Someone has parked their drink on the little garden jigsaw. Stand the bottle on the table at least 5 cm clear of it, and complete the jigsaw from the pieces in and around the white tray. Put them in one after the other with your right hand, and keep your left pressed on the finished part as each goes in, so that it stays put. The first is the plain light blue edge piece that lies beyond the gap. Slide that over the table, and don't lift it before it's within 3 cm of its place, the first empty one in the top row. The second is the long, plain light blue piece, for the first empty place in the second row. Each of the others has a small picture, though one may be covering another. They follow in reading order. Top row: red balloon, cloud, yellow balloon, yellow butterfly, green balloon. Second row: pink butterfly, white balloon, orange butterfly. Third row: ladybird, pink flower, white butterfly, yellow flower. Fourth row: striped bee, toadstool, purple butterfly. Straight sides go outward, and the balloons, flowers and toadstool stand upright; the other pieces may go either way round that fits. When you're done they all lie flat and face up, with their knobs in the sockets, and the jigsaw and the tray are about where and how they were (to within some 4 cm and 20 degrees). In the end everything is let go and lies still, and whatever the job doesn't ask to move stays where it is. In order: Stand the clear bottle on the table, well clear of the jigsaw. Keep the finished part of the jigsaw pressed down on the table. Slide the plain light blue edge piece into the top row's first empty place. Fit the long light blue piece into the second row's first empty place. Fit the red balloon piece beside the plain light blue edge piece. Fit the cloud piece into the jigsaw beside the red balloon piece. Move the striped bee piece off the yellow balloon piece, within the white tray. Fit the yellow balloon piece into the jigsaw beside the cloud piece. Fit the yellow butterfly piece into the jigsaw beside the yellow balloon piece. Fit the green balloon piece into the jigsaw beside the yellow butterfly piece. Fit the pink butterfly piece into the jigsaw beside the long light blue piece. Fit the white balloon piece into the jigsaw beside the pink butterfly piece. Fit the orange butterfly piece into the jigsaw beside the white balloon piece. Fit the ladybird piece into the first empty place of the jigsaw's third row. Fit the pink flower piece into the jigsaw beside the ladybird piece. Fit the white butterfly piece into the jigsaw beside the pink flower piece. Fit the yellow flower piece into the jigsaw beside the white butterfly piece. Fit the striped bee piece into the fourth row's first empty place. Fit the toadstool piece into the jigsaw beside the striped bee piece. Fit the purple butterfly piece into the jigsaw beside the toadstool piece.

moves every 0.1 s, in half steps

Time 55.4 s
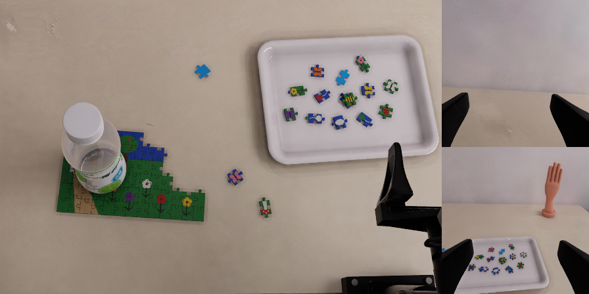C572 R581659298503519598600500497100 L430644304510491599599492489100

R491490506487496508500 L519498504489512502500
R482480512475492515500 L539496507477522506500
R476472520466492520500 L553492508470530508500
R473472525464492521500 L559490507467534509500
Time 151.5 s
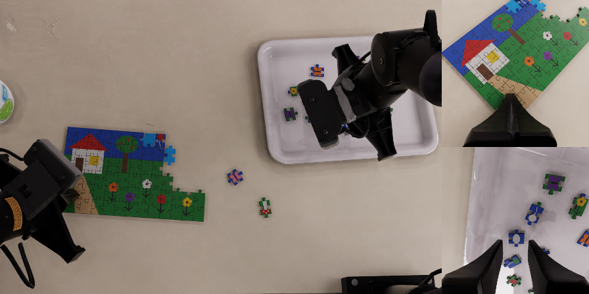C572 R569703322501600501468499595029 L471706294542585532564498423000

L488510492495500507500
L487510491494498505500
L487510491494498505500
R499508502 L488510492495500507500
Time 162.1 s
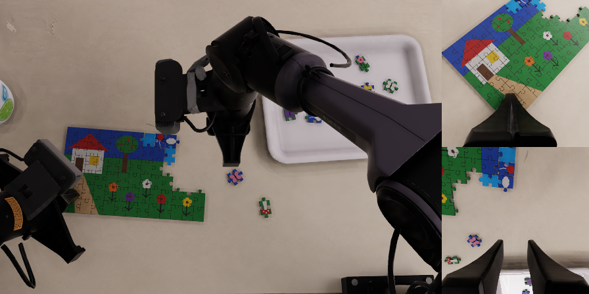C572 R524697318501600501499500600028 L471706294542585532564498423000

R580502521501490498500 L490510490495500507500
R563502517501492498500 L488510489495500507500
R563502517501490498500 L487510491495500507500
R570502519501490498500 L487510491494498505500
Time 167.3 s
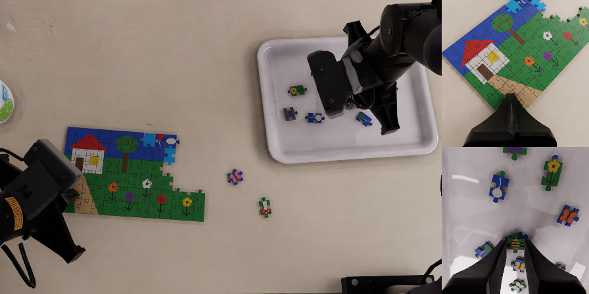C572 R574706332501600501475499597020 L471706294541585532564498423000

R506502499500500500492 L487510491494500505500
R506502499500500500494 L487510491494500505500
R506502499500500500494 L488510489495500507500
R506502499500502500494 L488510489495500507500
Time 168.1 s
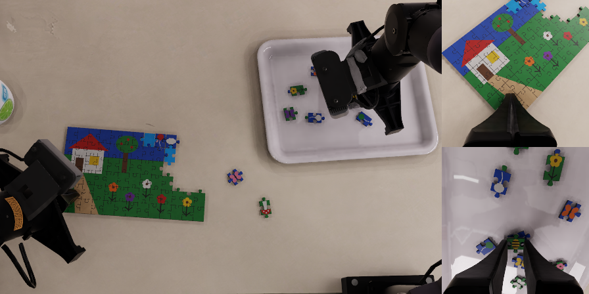C572 R575706331501600501475500597018 L471706294541585532564498423000

R494442491500516500500 L487510491494500505500
R489436485502530501500 L490510490495500507500
R480452466503544502500 L488510489495500507500
R476470447502546501500 L487510491495500507500
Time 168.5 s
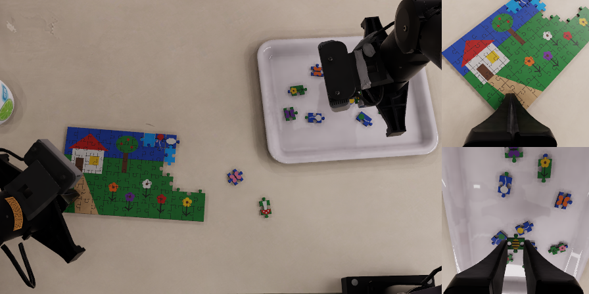C572 R574699328501600501491499600018 L471706294542585532564498423000

R477484452501532503500 L487510491495498507500
R478500468502534501500 L487510491494498505500
R480510479503536502500 L487510491494500505500
R484508489506530502500 L487510491494500505500
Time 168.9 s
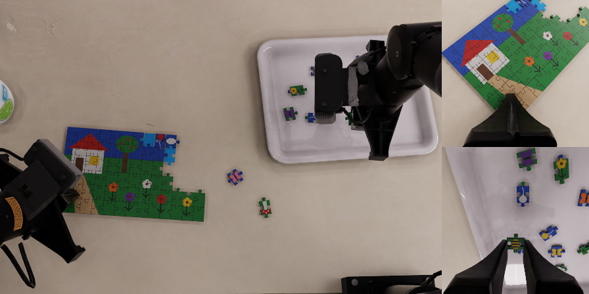C572 R572700320502600498511501599018 L471706294542585532564498423000

R488510496506524502500 L488510489495500507500
R489512505506520502500 L488512489495500507500
R491514506504518501500 L487512491495498507500
R492514504502516501500 L487510491495498507500
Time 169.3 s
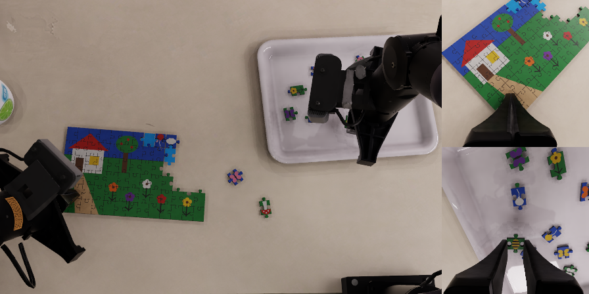C572 R572703320502600500522499598018 L471706294541585532564498423000

R492516502502514501500 L487510491494498505500
R492510502502508501500 L487510491494500505500
R492510502 L487510491494500505500
R491510503 L488510489495500507500
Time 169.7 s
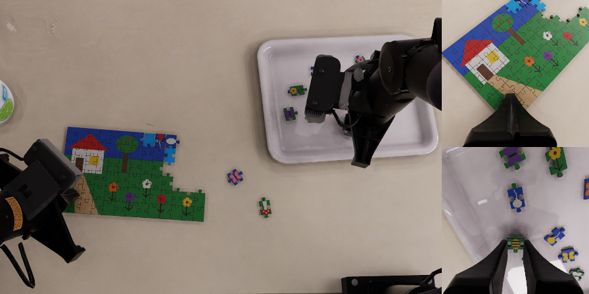C572 R572706320502600501526499597018 L471706294542585532564498423000

R492508502 L488510489495500507500
R492504502 L487512491495500507500
R492502502 L487512491494498505500
R492500502 L487510491494498505500
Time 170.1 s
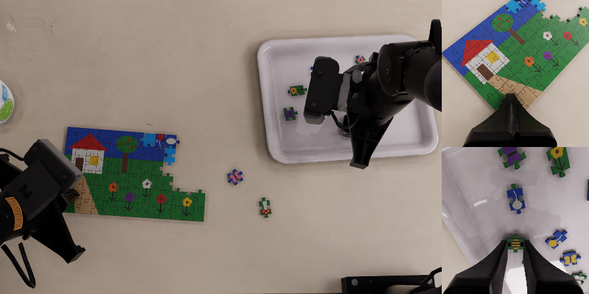C572 R572707320502600501526499597018 L471706294541585532564498423000

R492500502 L488510492495500507500
R492498502 L488510489495500507500
R492498502 L488510489495500507500
R492498502 L487510491494498505500
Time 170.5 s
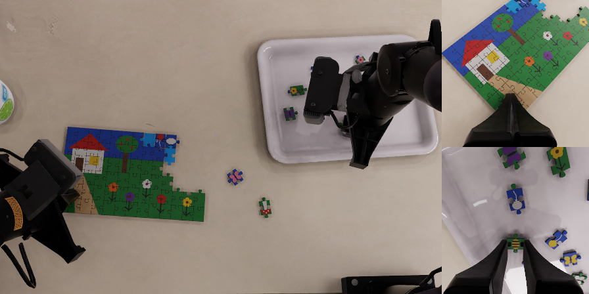C572 R572707320502600501526499597018 L471706294541585532564498423000

R493500503 L487510491494498505500
R494500501 L487510491494500505500
L488510489495500507500
L488510489495500507500
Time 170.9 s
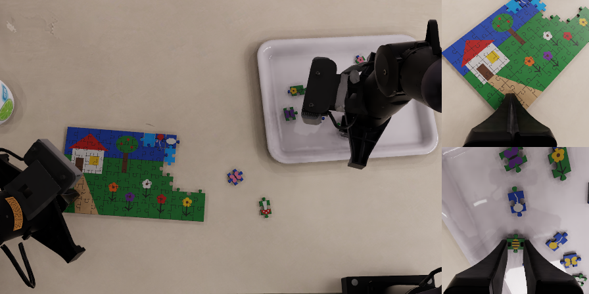C572 R571707320502600501526499597018 L471706294541585532564498423000

L487512491495500507500
L487512491494498505500
L487510491494500505500
L488510489494500505500
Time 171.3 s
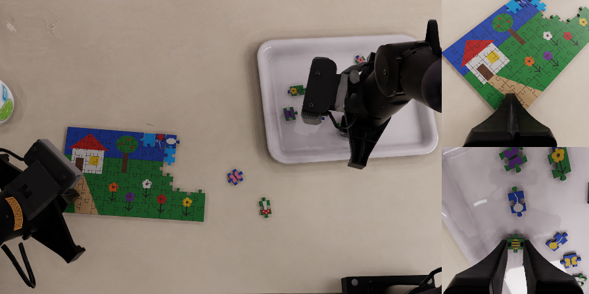C572 R571707320502600501526499597018 L471706294542585532564498423000

L488510489495500507500
L487510491495500507500
L487510491495500507500
L487510491494500505500
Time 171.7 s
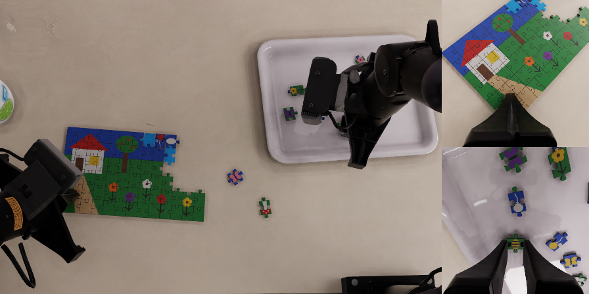C572 R571707320502600501526499597018 L471706294542585532564498423000

L488510489495500507500
R499498502500500500514 L488510489495500507500
R501500503500500500506 L487512491495500507500
R502500501 L487512491494498505500
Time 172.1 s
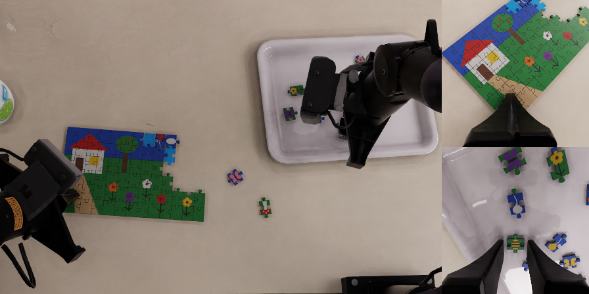C572 R571707320501600501526499597026 L471706294541585532564498423000

L487510491494498505500
L488510489494500505500
L488510489495500507500
L488510489495500507500
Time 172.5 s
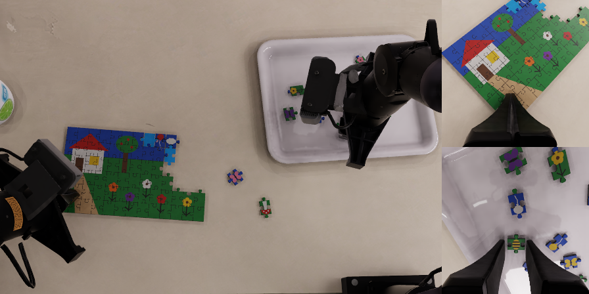C572 R571707320501600501526499597024 L471706294541585532564498423000

R502484501 L487510491495500507500
R502468501 L487510491494498505500
R502470501500548500509 L487512491494498505500
R501476498501594503509 L487512491494500505500
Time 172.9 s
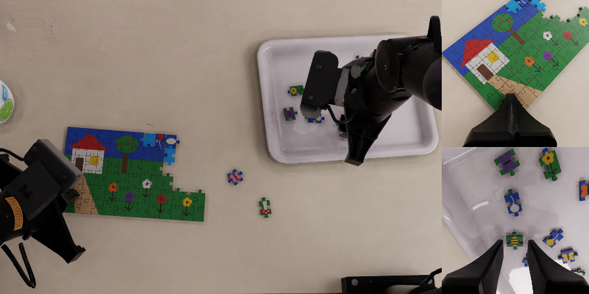C572 R571705320501600500538499592030 L471706294541585532564498423000

R501484498501630503505 L488510489494500505500
R500486500502640504500 L490510490495500507500
R501488498502644504500 L487510491495500507500
R501488498502644504500 L487510491495500507500
